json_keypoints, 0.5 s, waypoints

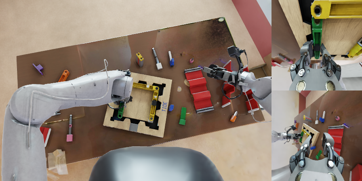R 545 -291 170, 50 69 -52, 25 -69 -68, 37. L 416 88 50, 1 0 -100, -15 -99 0, 23. Camera 190 16 1005, 28 1 -96, 4 -100 0
{"right": {"points": [484.7, -374.0, 232.8, 537.5, -271.4, 189.3, 551.8, -310.7, 151.0]}, "left": {"points": [415.6, 88.0, 169.7, 412.9, 66.1, 49.8, 419.6, 109.0, 49.7]}}

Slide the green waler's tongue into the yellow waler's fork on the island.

{"right": {"points": [484.7, -374.1, 232.7, 537.3, -271.0, 189.7, 552.0, -311.0, 150.6]}, "left": {"points": [428.6, 85.3, 167.8, 426.0, 65.1, 47.8, 432.2, 105.3, 47.8]}}
